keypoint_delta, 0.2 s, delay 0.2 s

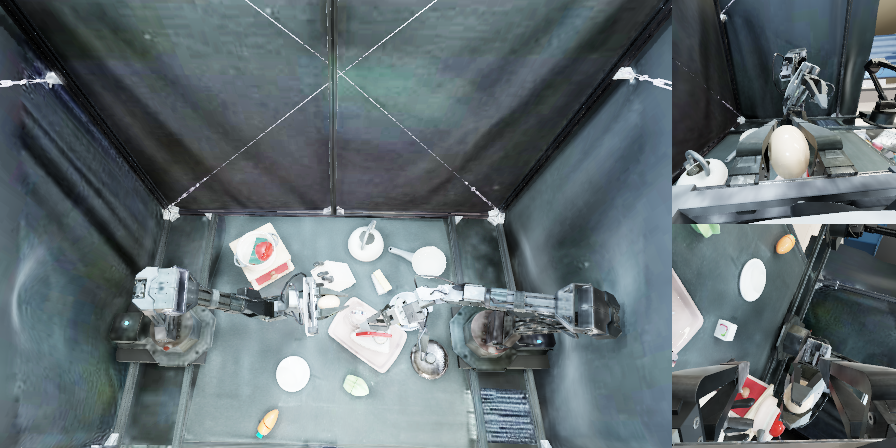R 85 1026 221, -85 45 -27, -34 -87 -36, 60. L 26 1013 275, 98 -21 6, 7 1 -100, 22. Camera 1246, 0 89 45, 100 0 0

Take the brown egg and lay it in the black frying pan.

R496488535484486518479466569 L500500500499500512501500488
